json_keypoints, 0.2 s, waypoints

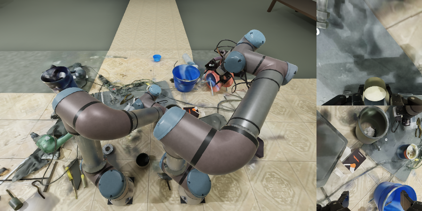R 523 -335 416, 33 22 -92, 60 70 39, 87. L 534 110 84, 20 36 -91, -88 47 0, 38. Camera -124 -8 948, 63 -1 -77, -1 -100 0
{"right": {"points": [483.0, -361.8, 526.1, 490.5, -372.6, 395.4, 555.0, -297.9, 436.7]}, "left": {"points": [511.0, 66.7, 193.0, 509.0, 124.1, 83.7, 559.7, 96.8, 83.7]}}

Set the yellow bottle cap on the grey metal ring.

{"right": {"points": [483.2, -362.1, 526.1, 490.6, -372.8, 395.4, 555.2, -298.1, 436.8]}, "left": {"points": [465.7, 71.0, 257.3, 472.7, 110.0, 143.6, 490.8, 101.5, 143.5]}}
